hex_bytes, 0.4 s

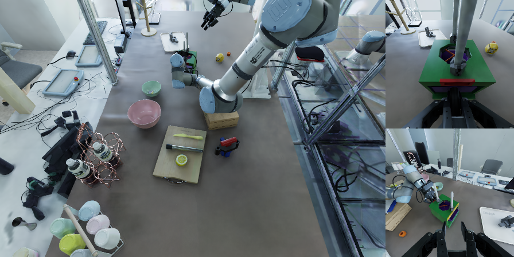R 86 709 1400, -63 71 -32, -44 1 90, 42. L -58 931 1191, 10 76 64, 99 -1 -15, 23. Camera 1000, 1 81 59, 100 -1 0

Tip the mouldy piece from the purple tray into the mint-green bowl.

80080080080080080084B8037FF808800800800FFF
